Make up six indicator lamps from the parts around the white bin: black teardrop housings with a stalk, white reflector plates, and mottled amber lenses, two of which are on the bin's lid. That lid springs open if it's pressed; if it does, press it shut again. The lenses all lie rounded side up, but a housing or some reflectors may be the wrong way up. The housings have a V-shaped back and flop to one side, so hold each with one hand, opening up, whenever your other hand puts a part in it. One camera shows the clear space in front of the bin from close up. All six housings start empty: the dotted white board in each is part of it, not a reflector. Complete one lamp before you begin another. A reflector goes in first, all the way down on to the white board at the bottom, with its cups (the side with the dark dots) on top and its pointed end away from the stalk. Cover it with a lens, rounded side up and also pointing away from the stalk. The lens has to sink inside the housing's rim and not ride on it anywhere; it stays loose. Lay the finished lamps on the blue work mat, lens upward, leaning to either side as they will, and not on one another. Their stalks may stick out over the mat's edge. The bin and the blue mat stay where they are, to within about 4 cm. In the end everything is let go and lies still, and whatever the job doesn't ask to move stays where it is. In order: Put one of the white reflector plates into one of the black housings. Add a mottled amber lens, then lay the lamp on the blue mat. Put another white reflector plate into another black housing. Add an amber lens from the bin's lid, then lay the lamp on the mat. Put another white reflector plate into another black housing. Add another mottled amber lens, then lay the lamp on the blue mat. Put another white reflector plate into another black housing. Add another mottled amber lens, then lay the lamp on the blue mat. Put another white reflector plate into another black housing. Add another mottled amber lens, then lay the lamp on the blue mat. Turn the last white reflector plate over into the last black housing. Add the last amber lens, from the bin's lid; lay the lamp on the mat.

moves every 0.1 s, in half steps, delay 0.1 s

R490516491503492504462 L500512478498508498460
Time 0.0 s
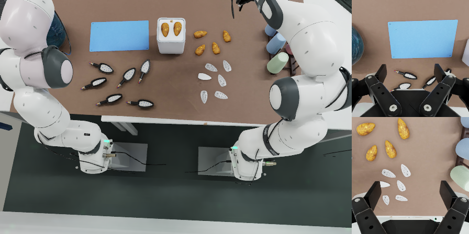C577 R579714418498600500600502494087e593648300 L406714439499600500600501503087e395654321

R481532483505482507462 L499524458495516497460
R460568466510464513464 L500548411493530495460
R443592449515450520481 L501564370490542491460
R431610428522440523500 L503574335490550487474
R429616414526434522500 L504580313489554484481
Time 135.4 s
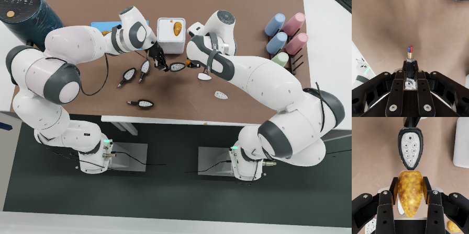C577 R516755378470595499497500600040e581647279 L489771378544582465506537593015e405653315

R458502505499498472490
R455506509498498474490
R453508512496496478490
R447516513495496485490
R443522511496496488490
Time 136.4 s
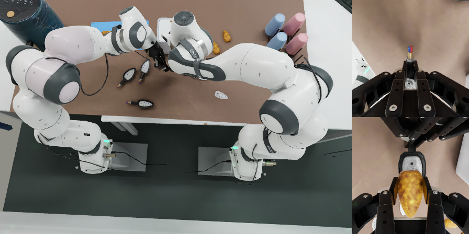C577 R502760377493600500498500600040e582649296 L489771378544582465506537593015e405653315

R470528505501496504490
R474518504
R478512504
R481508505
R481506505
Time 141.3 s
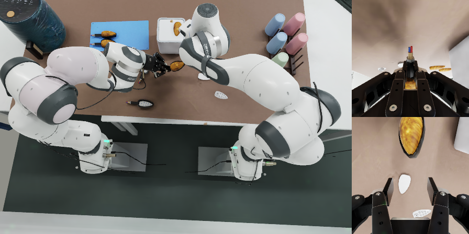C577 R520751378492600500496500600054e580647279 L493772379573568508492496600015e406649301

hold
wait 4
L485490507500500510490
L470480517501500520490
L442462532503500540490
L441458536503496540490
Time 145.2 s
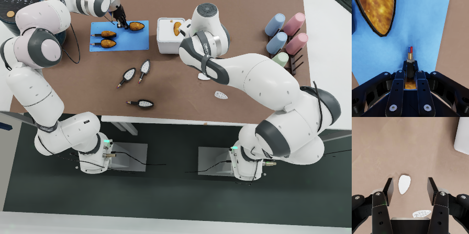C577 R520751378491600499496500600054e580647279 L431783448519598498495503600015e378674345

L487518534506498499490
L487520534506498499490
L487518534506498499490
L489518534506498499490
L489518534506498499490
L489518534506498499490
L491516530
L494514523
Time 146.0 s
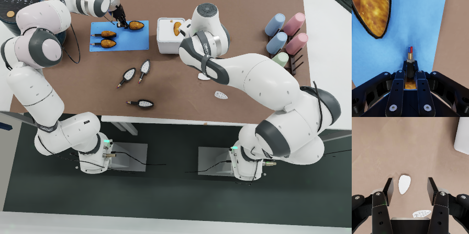C577 R520751378491600499496500600054e580647279 L430784450519598499495502600015e378675346

L498510514
L501504508
hold
hold
L499498496
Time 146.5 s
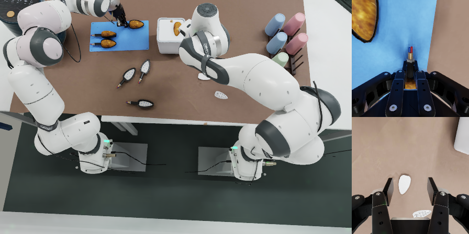C577 R520751378491600499496500600054e580647279 L430786453520598501495501600015e377678348

L497498496
L497498496
L497498496
L497498496
L497498496
L497498496
L497498496
L497498496500498500515
L497496496500498500515
L497496496500498500515
L497496496500500500507
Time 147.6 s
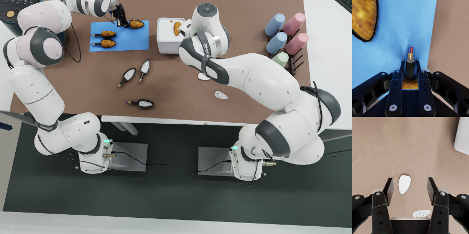C577 R520751378491600499496500600054e580647279 L430786453520598501495501600026e377677348

R517506503497512496496 L495470495
R535514506493524495500 L493444495
R573530514486546490500 L491414471498494500500
R607544521481562485500 L493392444496488501500
R628556528476576480500 L498414387494474501500
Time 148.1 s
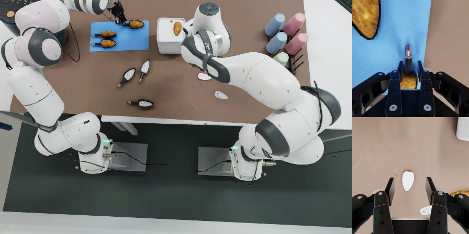C577 R525752378494600496511504599050e580647281 L428779454519598502493499600030e378674344

R636564528476582478500 L499446334494462503500
R636568526476586476500 L497478296495452507500
R632566527478586475500 L490496279497446509500
R630564527479586473500 L480502276498444511500
R628562528481586471500 L472502280500444514500
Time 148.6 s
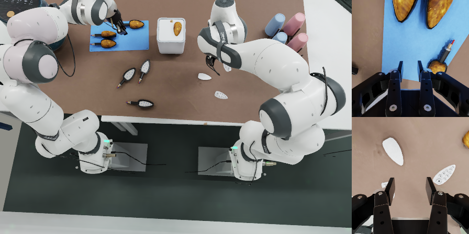C577 R551762382505598483563510577050e585647292 L433770428522598502469504595030e386657322

R616564526483576470500 L467498287503442516500
R602568526485568472500 L468494294507444517500
R566568520491546481500 L473490300509446515500
R535568515494526489500 L476486301510446513500
R513554508495510495500 L480490319510450509500
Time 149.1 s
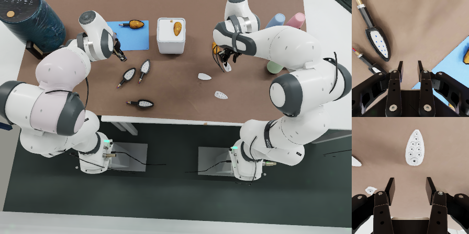C577 R571773386512595471591501541050e594650306 L432772391516599505438506578030e411649285

R503540506 L485496334509454507500
R499526508 L487510385509468505500
R499518508 L490524429508480501500
R499514508 L496526464504492499500
R499514508 L504526485
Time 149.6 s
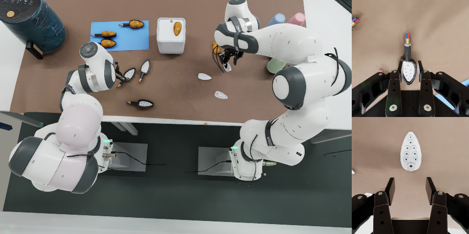C577 R572777385512594468593501537050e597652311 L429774367509599512421500562030e420659251

R499514508 L509518494
R499514506 L514512498
R499514504 L516510497
R498512502 L516510499
R500508502 L516510499
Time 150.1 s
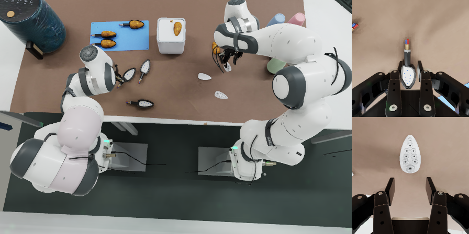C577 R572778386513594469593500538050e597653312 L428776366508599513421499561030e420660250

R500504500 L514508498
L510506498
L506504499
hold
hold
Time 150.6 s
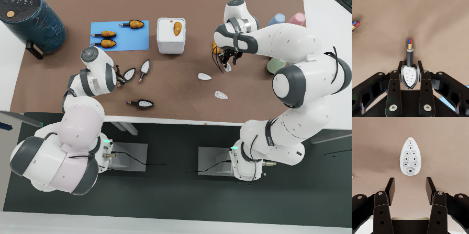C577 R572779386512594469592500538050e598653313 L429777366510599513420500560030e420659251

hold
L502496500
L502496502
hold
hold
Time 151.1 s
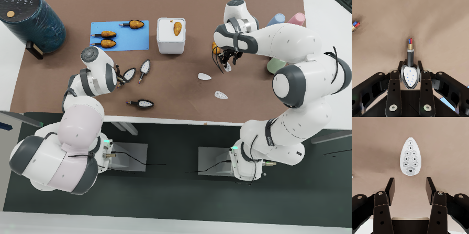C577 R572779386512594469592500538050e598653313 L429777366510599513421500561030e420659251

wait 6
R502512500 L498514498
R502526500 L498532498
R502536500 L498544498
R500544498 L497556494
R497544496 L497552492
R497540496 L495542495
R497532496 L493530497
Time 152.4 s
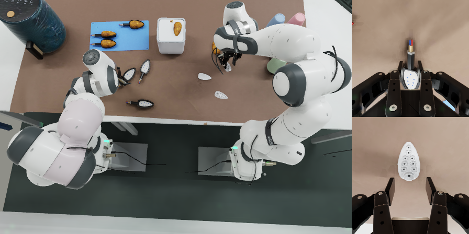C577 R572782387513595470592499538050e598654314 L430782366511598514421500561030e419656256

R499526496 L493522497e513498518
R499522496 L494518499e518502509
R499522496 L494514499
R497520496 L492512501
R497520496 L494508501
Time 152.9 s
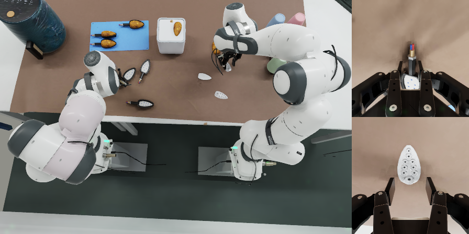C577 R572784387513594470592499538050e599654315 L430785365511599513421501561030e419655260

R497518496 L494506503
R499518496 L496506501
R499518496 L494506501
R499516496 L496504501
R500512498 L496504501
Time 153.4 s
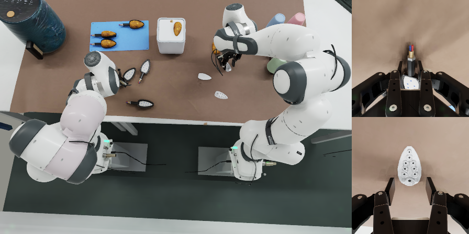C577 R572785387513594470592500538050e599655316 L429786366511599513421501561030e420655260

R500506500 L498502502
hold
hold
R500496502
R500496502
R500496502
R500496502
R500496502
R500496502
R500496502
R500496500
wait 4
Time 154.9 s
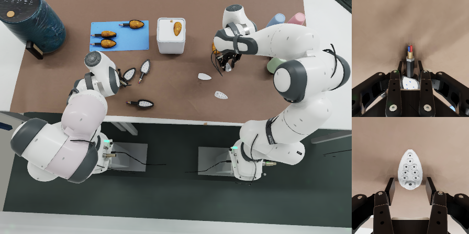C577 R572787387512594469592500538050e599655317 L429786366510599513421500561030e420655261

R500498500500500500460 L500498500500500500470
R500498500500500500460 L500498500500500500470
R500498498500500500460 L500498500500500500471
R499500496500500500468 L500500500500500500485
R499500496500500500468 L500500498500500500485
